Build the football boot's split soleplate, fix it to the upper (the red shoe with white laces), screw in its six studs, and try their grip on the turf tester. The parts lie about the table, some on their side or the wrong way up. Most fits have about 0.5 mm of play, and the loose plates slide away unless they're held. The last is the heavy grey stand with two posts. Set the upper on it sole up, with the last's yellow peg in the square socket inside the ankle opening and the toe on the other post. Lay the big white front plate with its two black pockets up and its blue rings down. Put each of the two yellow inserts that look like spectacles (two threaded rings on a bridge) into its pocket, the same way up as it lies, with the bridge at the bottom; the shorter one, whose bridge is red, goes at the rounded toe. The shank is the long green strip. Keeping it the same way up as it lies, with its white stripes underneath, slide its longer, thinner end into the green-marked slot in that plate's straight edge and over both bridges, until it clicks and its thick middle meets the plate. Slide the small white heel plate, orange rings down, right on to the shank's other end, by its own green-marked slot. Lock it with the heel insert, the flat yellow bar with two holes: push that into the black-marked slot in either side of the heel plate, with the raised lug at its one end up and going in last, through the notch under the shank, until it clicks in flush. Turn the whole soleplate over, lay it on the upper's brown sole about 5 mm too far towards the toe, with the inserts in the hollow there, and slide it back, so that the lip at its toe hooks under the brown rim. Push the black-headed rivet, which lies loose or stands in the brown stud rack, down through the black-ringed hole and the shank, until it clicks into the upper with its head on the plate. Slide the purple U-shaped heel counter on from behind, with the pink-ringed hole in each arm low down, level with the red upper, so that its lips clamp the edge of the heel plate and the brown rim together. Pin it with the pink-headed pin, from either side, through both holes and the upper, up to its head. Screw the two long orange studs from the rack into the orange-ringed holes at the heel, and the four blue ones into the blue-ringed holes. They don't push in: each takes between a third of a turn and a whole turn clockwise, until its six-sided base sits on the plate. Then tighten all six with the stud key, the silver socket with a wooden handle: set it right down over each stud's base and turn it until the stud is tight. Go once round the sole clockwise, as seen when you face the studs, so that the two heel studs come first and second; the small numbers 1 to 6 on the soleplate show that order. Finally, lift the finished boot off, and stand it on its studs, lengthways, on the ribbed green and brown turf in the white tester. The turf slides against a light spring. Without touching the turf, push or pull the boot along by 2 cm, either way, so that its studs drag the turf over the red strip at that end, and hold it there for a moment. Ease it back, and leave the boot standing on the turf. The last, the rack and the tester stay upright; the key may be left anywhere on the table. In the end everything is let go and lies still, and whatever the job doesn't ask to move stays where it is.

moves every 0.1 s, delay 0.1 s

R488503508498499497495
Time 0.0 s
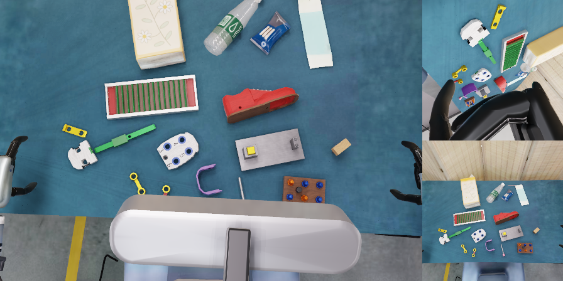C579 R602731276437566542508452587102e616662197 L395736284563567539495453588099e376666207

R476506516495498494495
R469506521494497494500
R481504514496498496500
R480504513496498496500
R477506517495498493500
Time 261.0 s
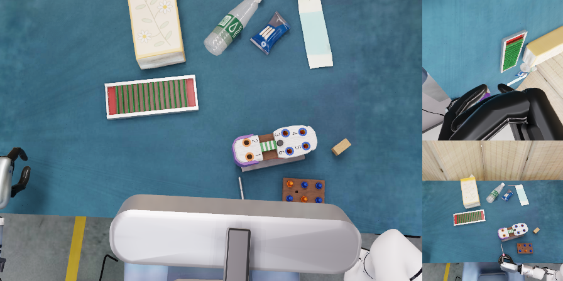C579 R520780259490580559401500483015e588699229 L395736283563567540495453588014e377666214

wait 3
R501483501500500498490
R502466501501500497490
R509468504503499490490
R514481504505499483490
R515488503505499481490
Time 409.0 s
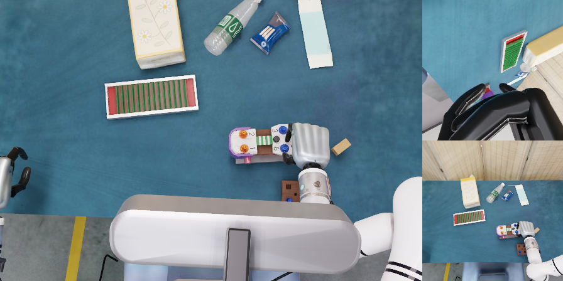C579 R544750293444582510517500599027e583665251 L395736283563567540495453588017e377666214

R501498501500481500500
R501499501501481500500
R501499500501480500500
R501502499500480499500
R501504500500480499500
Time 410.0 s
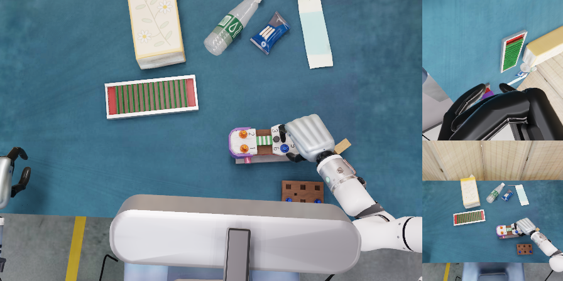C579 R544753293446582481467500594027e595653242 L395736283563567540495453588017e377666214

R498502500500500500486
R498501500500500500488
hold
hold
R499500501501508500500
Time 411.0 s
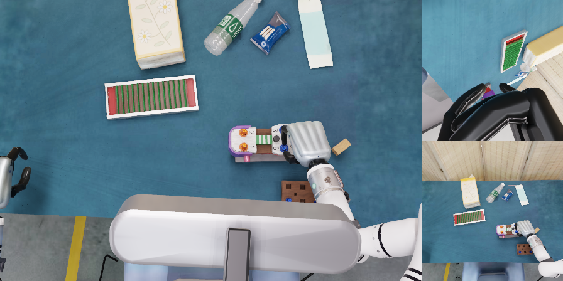C579 R543754293443582495490500599015e591660246 L395736283563567540495453588017e377666214

R501500501500521500500
R503500500500521500500
R503500500500520500500
R503500500500521500500
R504500500500521500500
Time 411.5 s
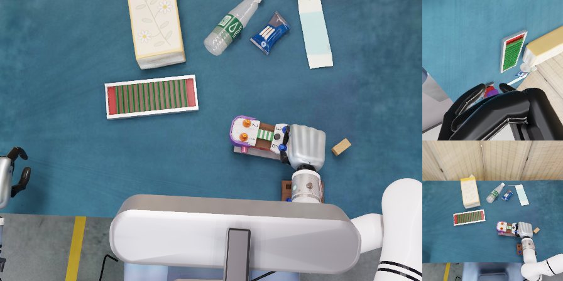C579 R542754293445582516528500596015e580673251 L395736283563567540495453588017e377666214

R504500499500521499500e473516505
R504500499499521499500e471513505
R504500499499520499500
R504500498500512500518
R503500498500505500518
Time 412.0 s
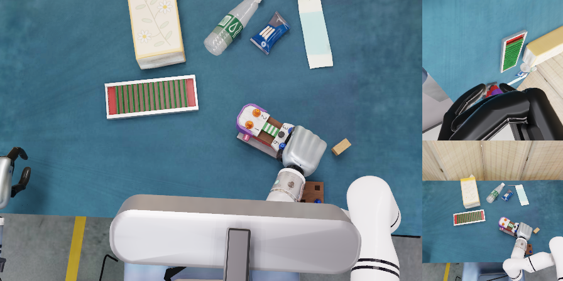C579 R543754293453582533557500582016e567681253 L395736283563567540495453588017e377666214

R503500498499501499509
hold
hold
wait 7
R500498500
R501496499
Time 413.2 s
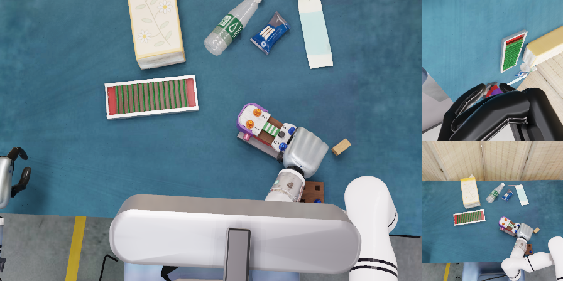C579 R544754293454582534559500581022e567681253 L395736283563567540495453588017e377666214

R502495499
R502495499
R500497500e495492504
R498499501e492492505
R496501502
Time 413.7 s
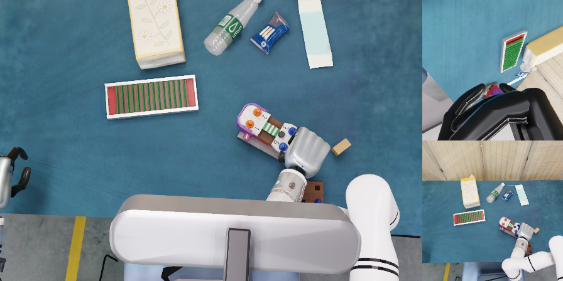C579 R544751293454582534559500580022e566679254 L395736283563567540495453588017e377666214

R496502502
R497502500
R498502499
R499502499
R499501499
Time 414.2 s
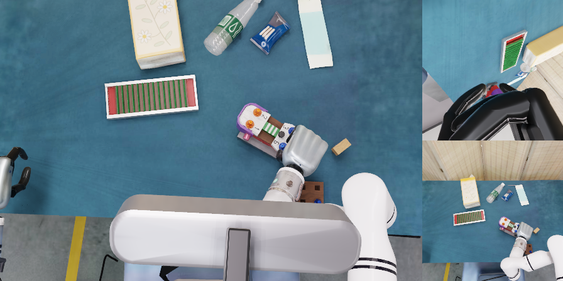C579 R543751293454582534559500581022e565678255 L395736283563567540495453588017e377666214

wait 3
R498502500
R498503500500500501500
R498504501
R499504501
R499503501501501500485e494496502
R500503501501501500485e493495503
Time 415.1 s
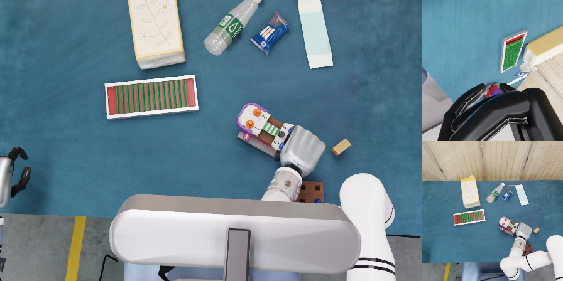C579 R542753293453582534560500580022e564679255 L395736283563567540495453588017e377666214

R500502500500500500492
hold
R500501500499492500500
R500501500499484500500
R500501500500482500500
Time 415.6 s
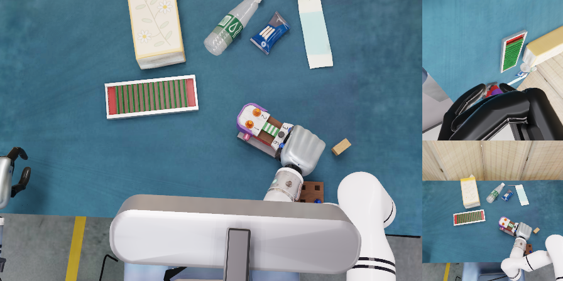C579 R542753294452582531554500584015e565676255 L395736283563567540495453588017e377666214

R501501500500484501500
R501501500500487501500
R502501500500489500500
R502501500500492500500
R503501500499495500500
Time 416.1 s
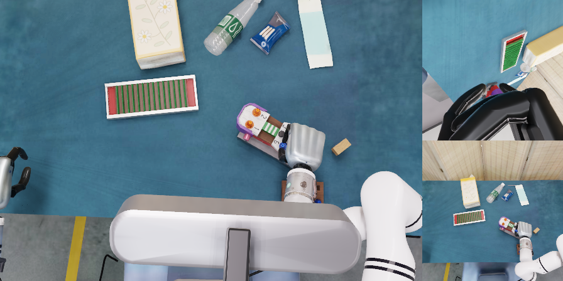C579 R542753294445581519532499595014e573670255 L395736283563567540495453588017e377666214

R503501499
R502501499
R502501499
R502501499
R502501499
R502501499
R502501499
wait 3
R501500499500492499500
R501500498500484499500
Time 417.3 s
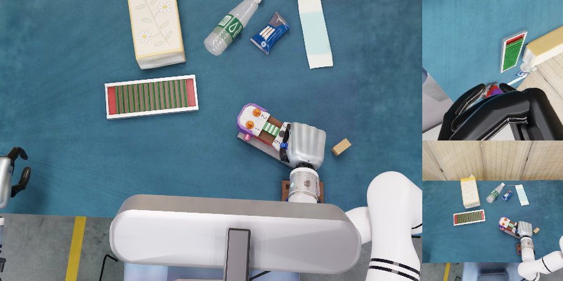C579 R542753294444581517529500596014e575668254 L395736283563567540495453588017e377666214

R501500499500482500500
R500500500500482500500
R500499500500482500500
R500499501500482500500
R500499501500481500500
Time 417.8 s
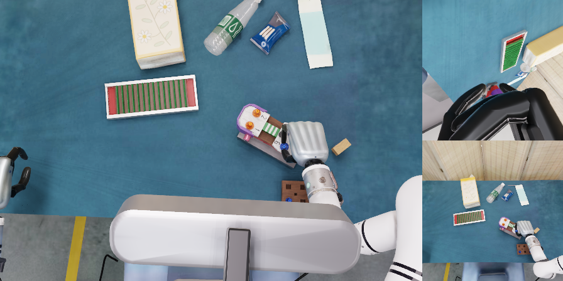C579 R543753293442582497496500600014e584659251 L395736283563567540495453588017e377666214

R500499501501481500500
R500499501501481500500
R499499501501481499500
R499499501501481499500
R499499501501481499500
